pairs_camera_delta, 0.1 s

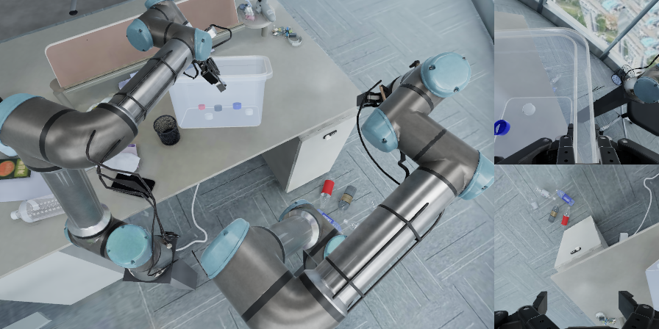R 361 -162 824, 6 -2 100, -100 -4 6, 88. L -85 -265 1013, 56 67 49, 1 59 -81, 23. Camera 1093, 0 -46 -89

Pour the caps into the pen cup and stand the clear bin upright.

L: position x=-22 y=+11 z=-98 rotation rx=-10.0 ry=+2.9 rz=-0.3 grip=-23
